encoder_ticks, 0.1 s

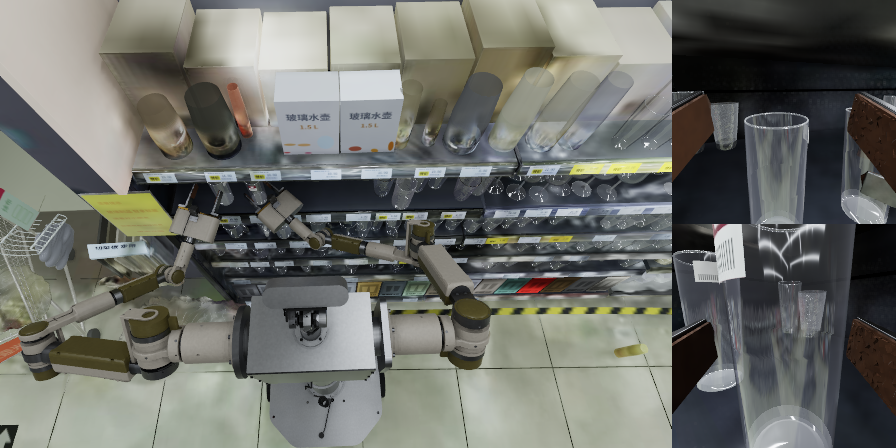R joints -38 96 -56 93 -33 -36, 585 218 77, 67 72 17, 73 -68 0, 84. L joints 43 12 -115 85 54 -151, 528 363 162, 92 -30 25, -31 -95 -1, 84. Camera -161 -48 1230, 46 -2 -89, -4 -100 0
1616,3137,1416,3103,1670,1638,84,2540,2187,741,3019,2668,333,84

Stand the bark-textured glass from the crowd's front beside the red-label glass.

1611,3089,1322,3174,1664,1549,84,2538,2188,742,3014,2664,335,84
